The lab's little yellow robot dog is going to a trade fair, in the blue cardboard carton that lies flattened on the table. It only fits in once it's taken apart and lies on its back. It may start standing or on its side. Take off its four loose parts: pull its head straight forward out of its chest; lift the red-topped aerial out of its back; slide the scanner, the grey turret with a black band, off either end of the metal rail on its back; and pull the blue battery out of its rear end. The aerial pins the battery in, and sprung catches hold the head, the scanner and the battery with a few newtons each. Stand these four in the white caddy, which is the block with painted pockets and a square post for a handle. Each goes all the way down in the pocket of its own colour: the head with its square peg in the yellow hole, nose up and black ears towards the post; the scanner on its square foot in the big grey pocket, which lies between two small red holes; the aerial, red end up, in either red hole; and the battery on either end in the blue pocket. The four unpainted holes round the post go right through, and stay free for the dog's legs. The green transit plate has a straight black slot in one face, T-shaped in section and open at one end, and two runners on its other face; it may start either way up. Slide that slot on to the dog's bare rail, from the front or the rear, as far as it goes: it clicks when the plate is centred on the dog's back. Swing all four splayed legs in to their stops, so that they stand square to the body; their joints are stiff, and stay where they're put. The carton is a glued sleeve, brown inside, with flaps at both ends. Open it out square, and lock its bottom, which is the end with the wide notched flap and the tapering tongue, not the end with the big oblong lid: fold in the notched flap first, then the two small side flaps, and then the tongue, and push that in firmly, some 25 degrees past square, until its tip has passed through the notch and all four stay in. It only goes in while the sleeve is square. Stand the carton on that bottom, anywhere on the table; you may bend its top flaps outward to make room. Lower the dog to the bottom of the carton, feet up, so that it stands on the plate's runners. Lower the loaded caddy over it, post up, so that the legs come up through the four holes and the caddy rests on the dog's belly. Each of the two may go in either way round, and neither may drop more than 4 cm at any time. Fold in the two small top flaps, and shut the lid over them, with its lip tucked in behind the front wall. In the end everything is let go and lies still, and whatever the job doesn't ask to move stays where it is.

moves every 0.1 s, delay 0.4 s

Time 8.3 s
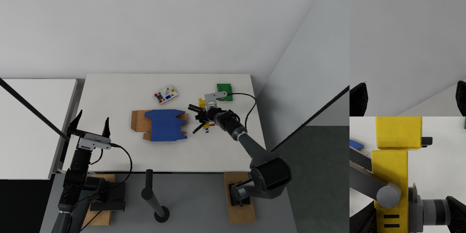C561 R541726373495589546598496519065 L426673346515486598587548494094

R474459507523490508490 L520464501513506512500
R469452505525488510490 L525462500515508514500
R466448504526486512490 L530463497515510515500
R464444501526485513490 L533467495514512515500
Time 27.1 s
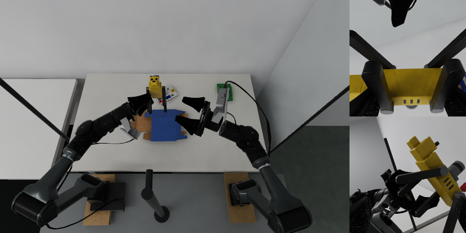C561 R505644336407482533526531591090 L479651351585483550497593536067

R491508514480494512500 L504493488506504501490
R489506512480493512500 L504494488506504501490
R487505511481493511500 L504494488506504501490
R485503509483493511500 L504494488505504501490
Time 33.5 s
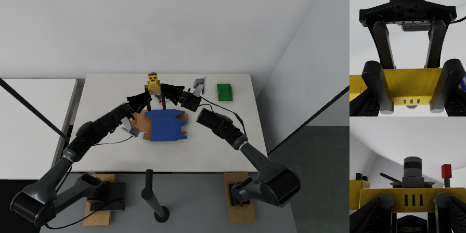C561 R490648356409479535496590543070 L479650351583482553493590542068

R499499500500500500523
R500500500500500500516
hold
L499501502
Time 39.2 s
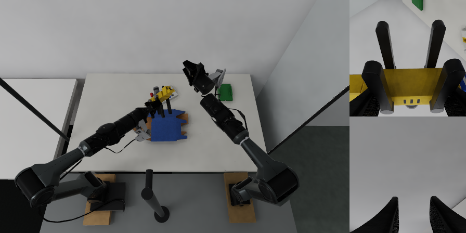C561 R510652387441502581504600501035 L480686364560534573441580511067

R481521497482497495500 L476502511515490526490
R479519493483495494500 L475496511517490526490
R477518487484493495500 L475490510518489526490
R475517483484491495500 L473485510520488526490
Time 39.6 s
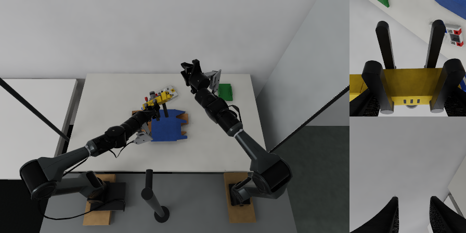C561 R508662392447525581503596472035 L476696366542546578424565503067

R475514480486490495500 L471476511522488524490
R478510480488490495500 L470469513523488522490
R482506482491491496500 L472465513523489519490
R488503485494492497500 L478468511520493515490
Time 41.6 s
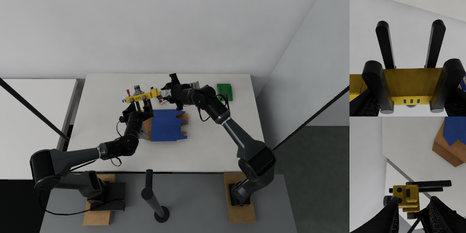C561 R489681375435565539521565427035 L462692370503532595404526494067

R502497500
R502498500
R501498500
hold
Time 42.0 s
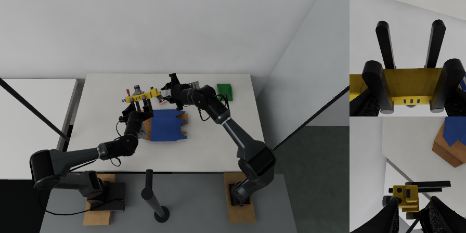C561 R489681375435565539522565428035 L462692370503532595404526495067

hold
hold
R496504503501501499500
R492507505
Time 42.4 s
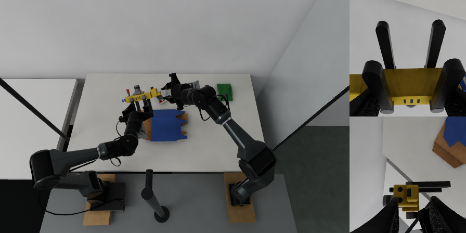C561 R489681375436565540523566428035 L462692370503532595404526495067

R490510506
R490512507
R491513508499502499500
R492512507
R494510506
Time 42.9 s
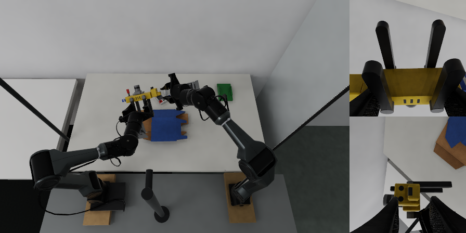C561 R488680375436565541523567430035 L462692370503532595404526495067

R494507507500501500500
R493507508
R494506507
R495504505
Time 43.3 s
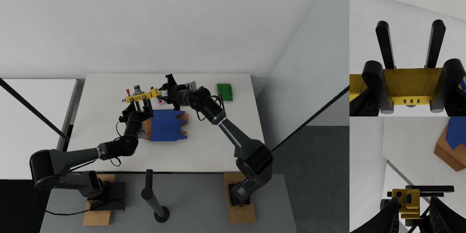C561 R486683376437566541524567430035 L462692370503532595404526495067

R497501504
R497500503
R498500503
R498500503
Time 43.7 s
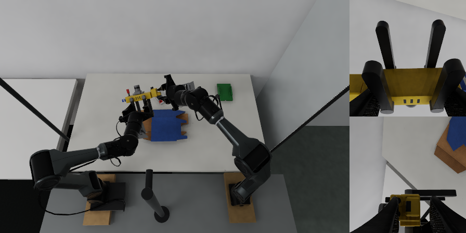C561 R485685377437566541524567430035 L462692370503532595404526495067

R499500503
R499500502
hold
hold
hold
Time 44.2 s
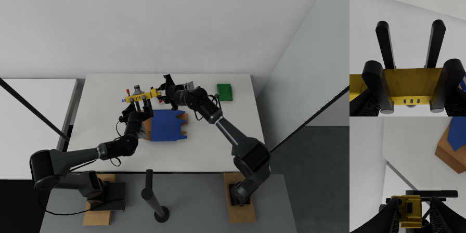C561 R484685378437566542524567430035 L462692370503532595404526495067

R500500500501500500466
R500500500501500500466
R500500500500500500480
R501501499500500500487
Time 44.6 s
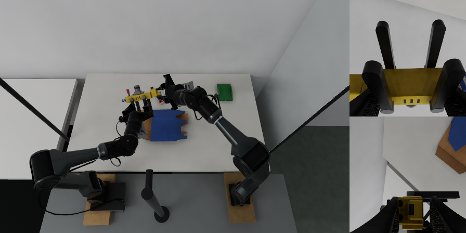C561 R484686378437566542523567429035 L462692370503532595404526495067

R501501499500500500487
R501501500500500500488
R504500500
R507499500
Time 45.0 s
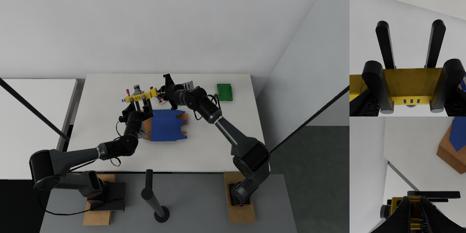C561 R484685379437565542523568430014 L462692370503532595404526495067

R508498501
R508498500
R509498500
R508498500
R507498501
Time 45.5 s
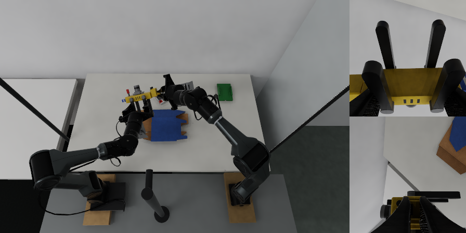C561 R484686378437565542523568430014 L462692370504532595404526495067

R506497501
R506497501
R506497501
R506498501
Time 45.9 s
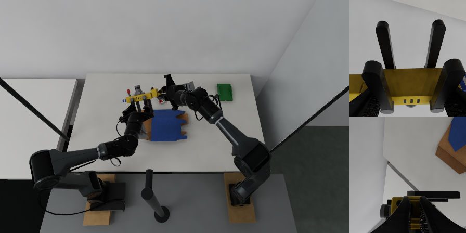C561 R485686378437565542523568430014 L463692369504532595404526496067

R505498501
R504498501
R503499502
R503499502 L498501501
R502499502 L498501501
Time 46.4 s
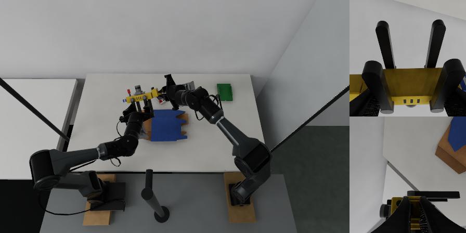C561 R485685378437565542523567430014 L463692369505532595404526496067

R502499501 L498501501
R499501500
R495502498 L503501499
R493502496 L505502499
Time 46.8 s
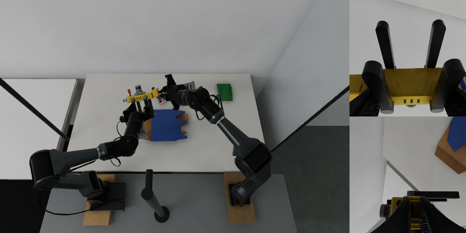C561 R486685378437565542523567430014 L463692369505531595403526496067

R494502496 L505502499
R495502497 L504501499
R496501498 L504501499
R497501499 L504501499
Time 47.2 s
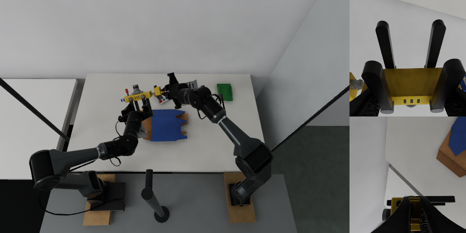C561 R488684379438565543522568430013 L461691370502531595404526494067

R498501500 L503501499
L503501499
R510498503500502500490 L503501500
R521494505500503501490 L503501500
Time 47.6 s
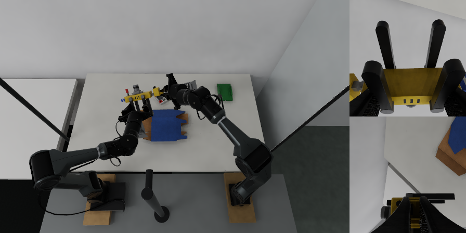C561 R487685379437565543523568430013 L461691370502531595404526494067

R525494503500501500490
R527492500500499500490
R517494496
R509496495
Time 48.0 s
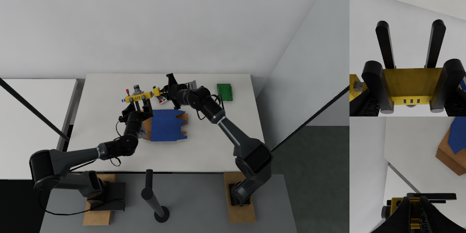C561 R487685379437565543522568430013 L462692370503532595404526495067

R504498497
R503498498
R503498498
R503498498
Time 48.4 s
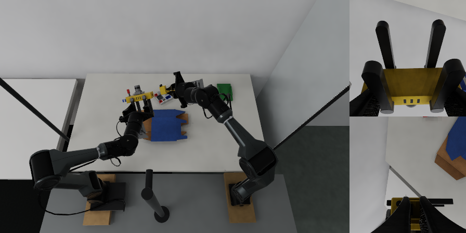C561 R494683380438565543522568430013 L463692370504532595404526495067

R507506506504496495490 L498499501
R510514514508492490490
R510519519511488486490 L485497502501504502490
R507520521512487485490 L473494502501509503490
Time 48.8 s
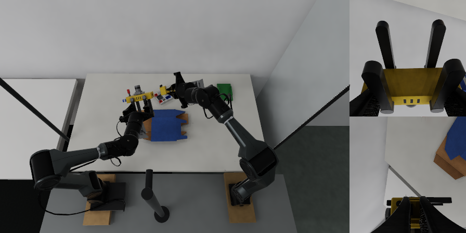C561 R494683379438565543523568430013 L463692370504532595404526495067

R504521521512486485490 L478493499501516504490
R503522521512486485490 L491492495501521505490
R503521522512485485490 L505493492501525506490
R502521523512485486490 L512493490501527505490
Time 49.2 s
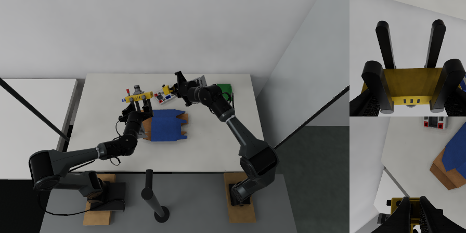C561 R498686383440568543536570439013 L460692370505532595403525497067

R502520523512485486490 L517493489502527505490
R501517523513486487490 L520493488502527504490
R500515523514486487490 L522495487502526503490
R500514523514486487490 L523495486501527502490
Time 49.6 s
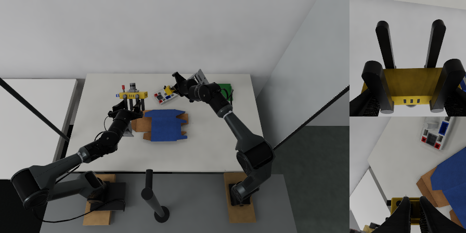C561 R499693388445573541558569456013 L455689370521531593403519516067

R501514524514485487490 L523496486501527501490
R503514524514485487490 L522495486502527499490
R503514523514486486490 L522494487502526496490
R502514523514486487490 L522493489502526494490
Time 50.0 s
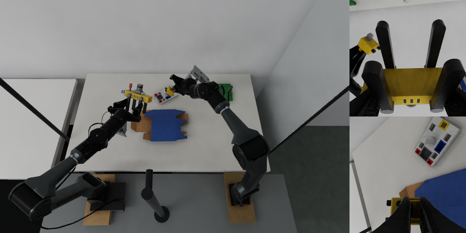C561 R500700394449576540574563476013 L458689369542532585410508542067

R502513522514486487490 L524486485503526490490
R503512523514486487490 L527479479505527487490
R503511522514486487490 L525475480504522485490
R503510522515486487490 L523473484503517484490
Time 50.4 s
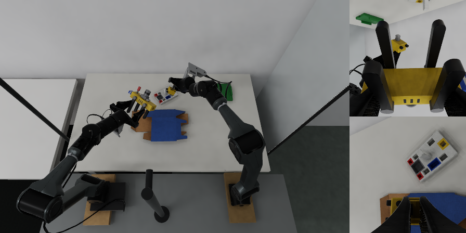C561 R501707401453578541585552499013 L461692366560536572424497565067

R504510521515487487490 L517473491501509484490
R504508520514488488490 L513474495500505484490
R503502516510492492490 L511474497499503484490
R502499514509493494490 L511474498499502484490
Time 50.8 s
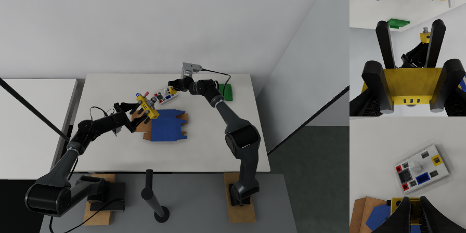C561 R502713407457580543590537522013 L465693361575535556443493582067

R502498513509494495490 L512475498499502484490
R502497512508495495490 L511475498498502484490
R502497511507496496490 L509476499498501484490
R501494508505498498490 L508478500498500486490
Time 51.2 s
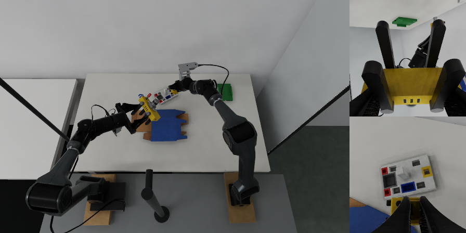C561 R504719412461580546589521540013 L466693360577535553447492584067

R501493509507497497490 L505482502499499488490
R501492510509496496490 L503486503499498491490
R501492512510494495490 L501490503499498493490
R501492510508496496490 L501494502499499496490
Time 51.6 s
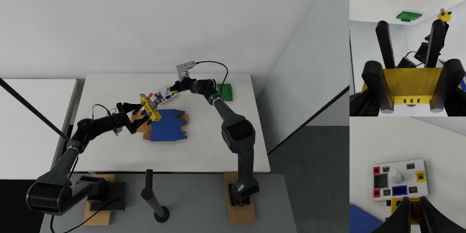C561 R504722414463580548587511548013 L468690359581531550449495586067

R501491507505499499490 L500497501
R500489505503501502490
R499488504503502503490
R499488504502502503490
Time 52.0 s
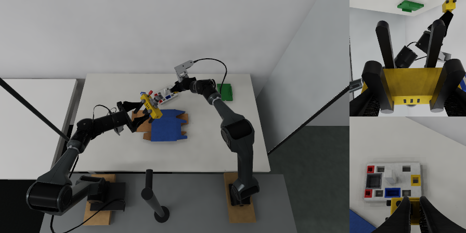C561 R505723416465579550583501556013 L469687359582526551448499585067

R499488504502503504490
R499490502501502503490
R499492502501502503490
R499493501
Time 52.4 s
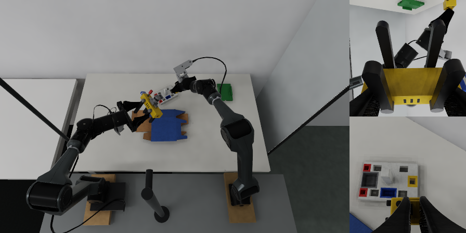C561 R505723417466579551581498558013 L469687359583525551448500585067

R499494500
R500494500
R500496500
hold
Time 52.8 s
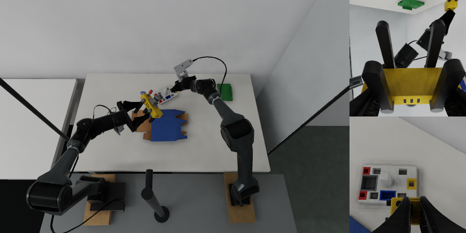C561 R505722418465578552582498557013 L469687359583525551448500585067

hold
hold
R492496512501500500490
R485493525503500501490
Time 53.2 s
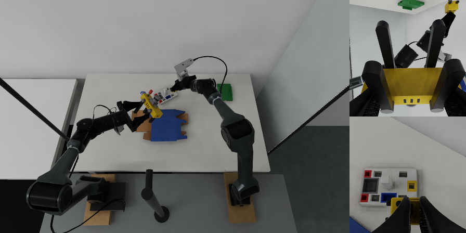C561 R505721418465577553583499556013 L469687359583525551448500585067

R479493533503500501490
R485504521
R489515512496500497490
R492519507494500496490
R494515504495500496490
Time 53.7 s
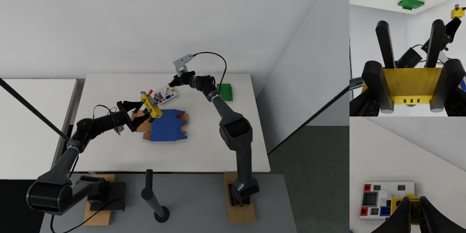C561 R502716424463573557583499555013 L469687359583525551448500585067

R497511500496500497490
R499520496497499497490
R499528495497499497490
R499533495497499496490
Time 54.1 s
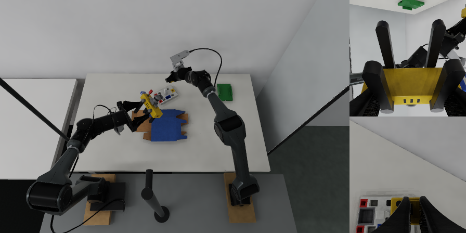C561 R499718430464574556584500554013 L469687359583525551448500585067

R498530495498499497490
R497526496498498497490
R497522496499498498490
R497517497499498498490
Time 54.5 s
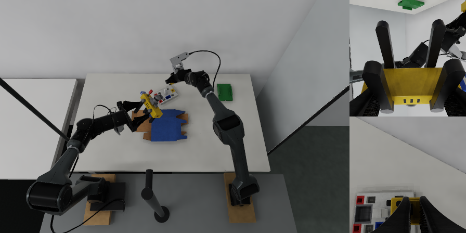C561 R500723430465577553585501553013 L469687359583525551448500585067

R496515498500498499490
R496513500502498499490
R495514500502498499490
R495515501502498499490
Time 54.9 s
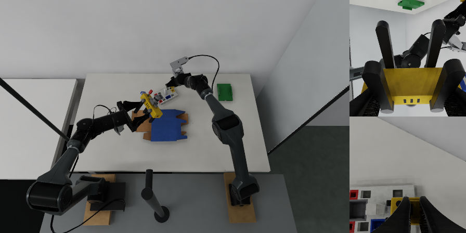C561 R500730429467579552585501553013 L469687359583525551448500585067

R495514501502498499490
R495512499
R496509498
R496506497
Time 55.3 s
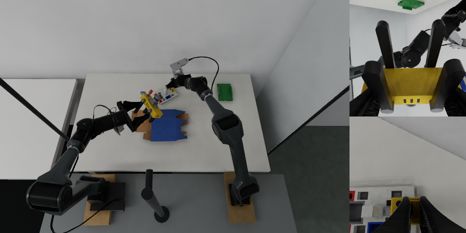C561 R500733430466577553585501553013 L469687359583525551448500585067

R496505497
R496505496
R496505497
R497505497
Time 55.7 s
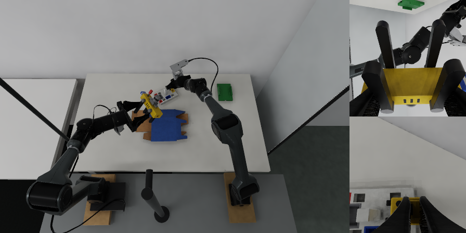C561 R499735431466577554585501553013 L469687359583525551448500585067

R498504498
R500502499
hold
hold
hold
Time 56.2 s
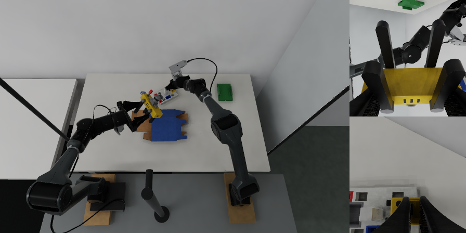C561 R498736430465577554584500554013 L469687359583525551448500585067

hold
R501504499
R501508498
R502509499
R501506499
R501504498
R501504497
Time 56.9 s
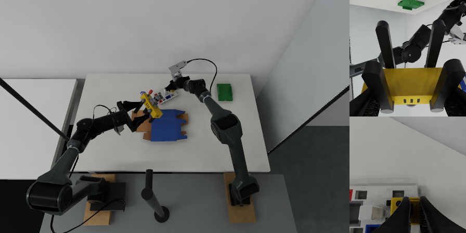C561 R499737430466577554584499555013 L469687359583525551448500585067

R501502498
hold
R500500500
R501503499
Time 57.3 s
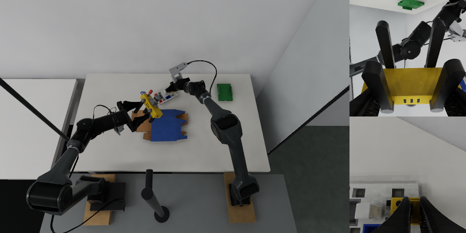C561 R499739429466577554584499555014 L469687359583525551448500585067

R501504499499500500490
R500504500
R500504501500501501490
R500503501
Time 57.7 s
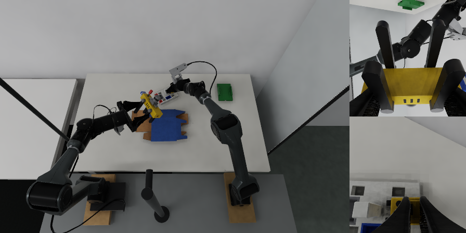C561 R499740429466577554584499555014 L469687359583525551448500585067

hold
hold
hold
hold
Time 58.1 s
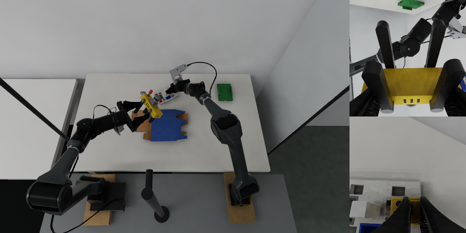C561 R499741429466577554584499555014 L469687359583525551448500585067

R499498500500500500514
R499495500500500500510
R499489500501500501508
R499484501
R501472497502499501500
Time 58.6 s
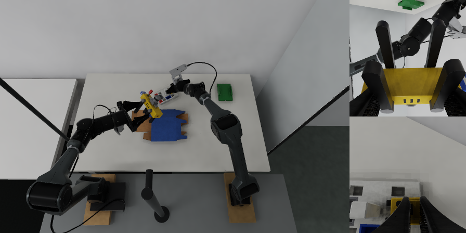C561 R499741429466577554584499554014 L469687359583525551448500585067

R502459493
R504448483
R507445475499499500500
R507448465496499501500
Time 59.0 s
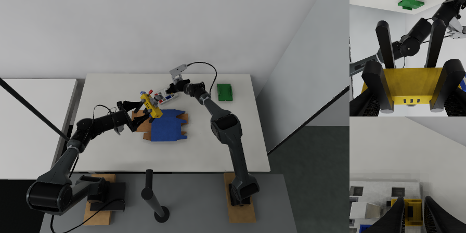C561 R499741429465576554584499554023 L469687359583525551448500585067

R506453459494499502500
R504458455492500505500
R502460454491501507500
R500460453490501510500
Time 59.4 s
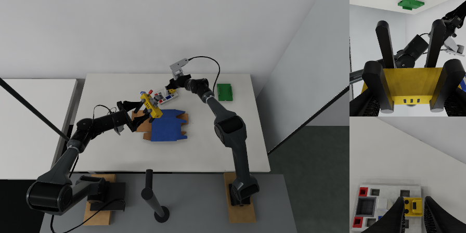C561 R499725424463575556583499556023 L469687359583525551448500585067

R499460454489501512500
R498461454489502514500
R497462455488502516500
R496463455488502517521
